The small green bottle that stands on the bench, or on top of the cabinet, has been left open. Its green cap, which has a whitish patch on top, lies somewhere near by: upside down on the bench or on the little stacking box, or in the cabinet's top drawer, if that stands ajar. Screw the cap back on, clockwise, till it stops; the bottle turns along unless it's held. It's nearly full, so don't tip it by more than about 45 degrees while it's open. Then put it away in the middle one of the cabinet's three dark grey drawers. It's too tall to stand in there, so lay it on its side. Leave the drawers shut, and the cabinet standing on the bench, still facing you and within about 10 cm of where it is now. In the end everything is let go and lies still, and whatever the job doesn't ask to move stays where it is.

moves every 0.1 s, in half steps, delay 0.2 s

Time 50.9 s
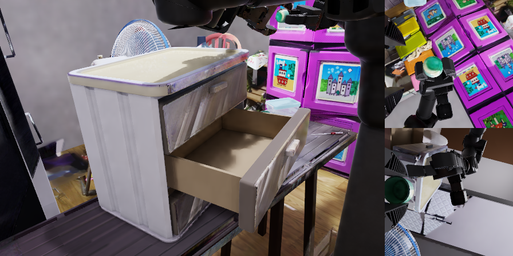C524 R574510485416497447449471581038e700486499 L570510470570524568550416478060e499491349

R502496493498498507490 L491484508498506494500
R500496494 L492488506498504494500
R500498494500498503490 L494488508498504494500
R500496494498498504490 L495488507496504495500
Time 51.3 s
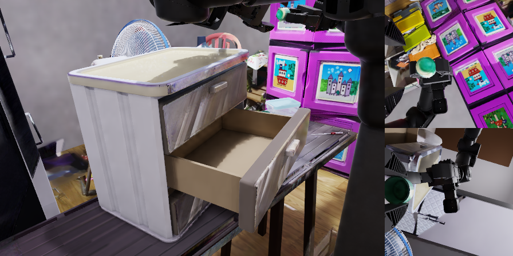C524 R574508483416492446450469581038e698486500 L569508471574522564544413479060e498490353

R500496494500498506490 L494488505497502497500
R500498494 L494490505499502496500
R500498494498498504490 L494492505499504496500
R500496494 L497492505499504496500
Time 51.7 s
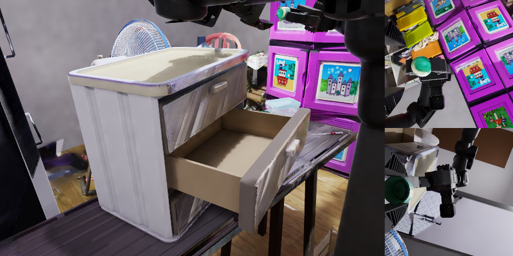C524 R574507482417490445450468581038e697487501 L568506472576521562541411480060e498489355

R499496496498498504490 L497490505498502494500
R502494496 L495492504496502495500
R502498496500500503490 L495492504497504497500
R502496496500500506490 L497492505499504496500
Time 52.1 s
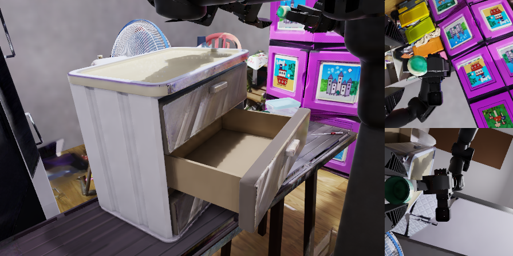C524 R573506481418487444450468580038e696487502 L567504473578519560538410480060e498489357

R500496494 L497492505499502496500
R499498496500498503490 L495494504496502495500
R500496494 L495492504496504495500
R502498496500498503490 L495494504
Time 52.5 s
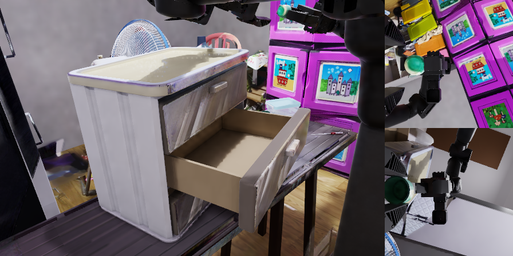C524 R573506481419484444451466580038e695487502 L566503473580518558535408481060e497489359

L498496504
hold
hold
hold
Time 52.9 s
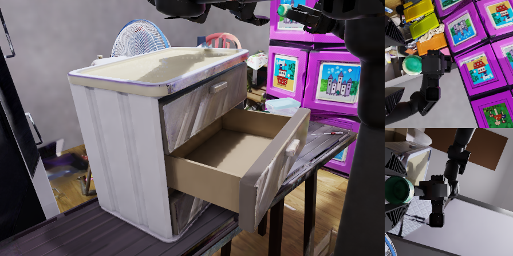C524 R574505480420483443450466580038e694487503 L565502474581518556534408481060e497488361

hold
L510502505
L518504511
L522506510
L521508509
L518508509
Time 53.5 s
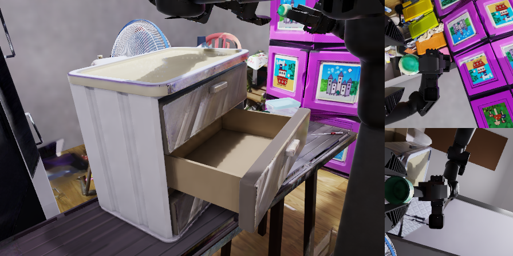C524 R574505480420483443450466580038e694487503 L567502475580518557534408481060e497488362

L518508509
L516508507500500497500
L515506505
L514508504
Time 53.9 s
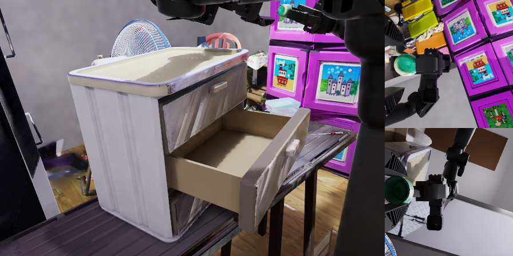C524 R574505480420483443450466580038e694487503 L570503478581517557533408481060e497489364

L510506502
L510506502
L510506505
L511506504
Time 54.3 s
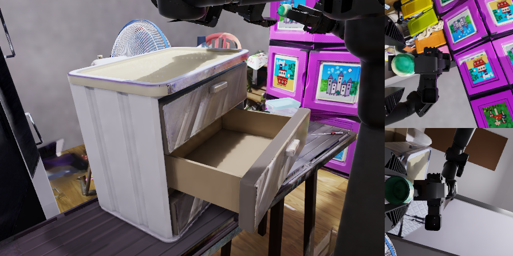C524 R574505480420483443450466580038e694487503 L572504479581516557532407481060e498490366

L508504503
L508504503
L508504503
L511504504
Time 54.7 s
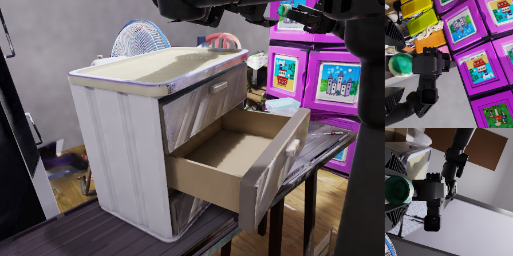C524 R574505480420483443450466580038e694487503 L574504480581516557532407481060e498490367

L511506504
L510506502
L508504503
L510504505
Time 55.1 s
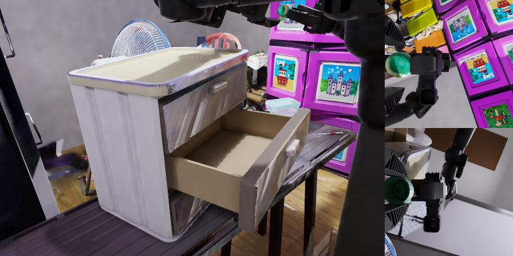C524 R574505480420483443450466580038e694487503 L575504481581516557532407481060e498490368

L508504503
L506504500500500500468
L502504499500500500468
L502504499500500500475
